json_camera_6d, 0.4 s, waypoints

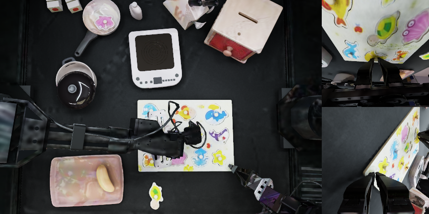R 217 185 647, -64 -35 69, -55 -41 -72, 0. L -33 89 645, -29 4 96, 13 99 -1, 9. Camera 677, 2 -7 -100
{"right": {"position": [0.217, 0.185, 0.647], "rotation": [-0.533, 0.843, -0.073, -0.552, -0.412, -0.724], "gripper": 0.000}, "left": {"position": [-0.033, 0.089, 0.645], "rotation": [0.948, -0.121, 0.295, 0.128, 0.992, -0.006], "gripper": 0.009}}

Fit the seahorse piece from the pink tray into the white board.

{"right": {"position": [0.222, 0.181, 0.654], "rotation": [-0.544, 0.837, -0.054, -0.570, -0.416, -0.708], "gripper": 0.000}, "left": {"position": [-0.037, 0.089, 0.649], "rotation": [0.977, -0.127, 0.170, 0.136, 0.990, -0.040], "gripper": 0.000}}
